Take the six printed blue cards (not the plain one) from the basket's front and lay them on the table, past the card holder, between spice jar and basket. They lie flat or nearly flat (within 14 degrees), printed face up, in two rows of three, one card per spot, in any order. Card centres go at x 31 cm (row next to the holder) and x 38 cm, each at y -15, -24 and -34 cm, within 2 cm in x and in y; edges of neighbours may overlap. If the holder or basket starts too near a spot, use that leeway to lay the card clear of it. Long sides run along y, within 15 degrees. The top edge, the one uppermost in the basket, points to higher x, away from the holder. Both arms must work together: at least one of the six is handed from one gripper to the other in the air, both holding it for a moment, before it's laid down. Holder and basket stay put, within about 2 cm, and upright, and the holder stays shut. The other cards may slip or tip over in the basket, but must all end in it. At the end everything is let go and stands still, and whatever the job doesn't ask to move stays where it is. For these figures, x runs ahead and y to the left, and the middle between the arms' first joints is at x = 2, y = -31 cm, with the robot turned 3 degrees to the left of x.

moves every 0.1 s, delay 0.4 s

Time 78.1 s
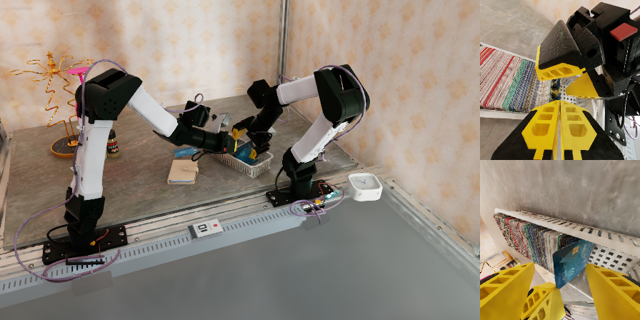C532 R503657528455585525565551444076 L496654522573548549567462437000

R499491501504500503500 L502497499
R499491501504500502500 L502497500
R499491501504500503500 L501497500
R499491501504500502500 L501497500
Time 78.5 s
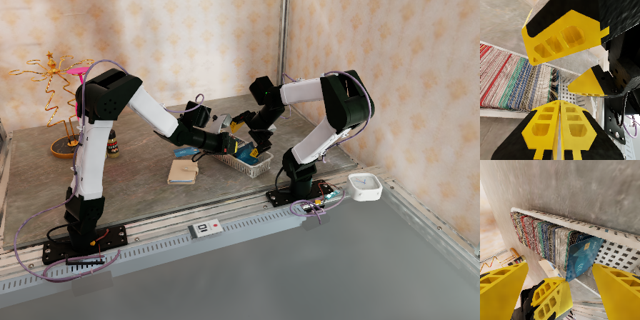C532 R503653528451582530563557447090 L496654521573549548567462437000

R499495502 L501497501
R499500501500500500500 L500497501
R500502502 L500497501
L500497501
